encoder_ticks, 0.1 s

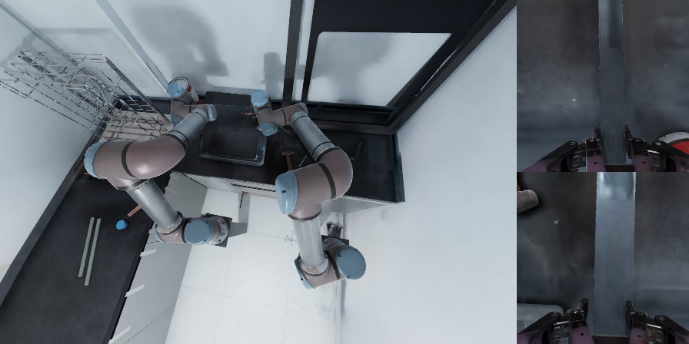R joints 116 -47 70 -124 -96 26, 670 134 85, 23 -1 -97, -1 100 -1, 52. L joints 98 -60 92 -135 -91 8, 676 546 91, 24 0 -97, -1 100 0, 33. Camera 81 -5 954, 30 14 -94, 18 -98 -9
3373,1516,2839,636,957,2344,52,3166,1364,3097,511,1008,2140,33

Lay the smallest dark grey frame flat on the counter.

3367,1538,2814,682,987,2343,12,3162,1389,3073,564,1012,2138,0
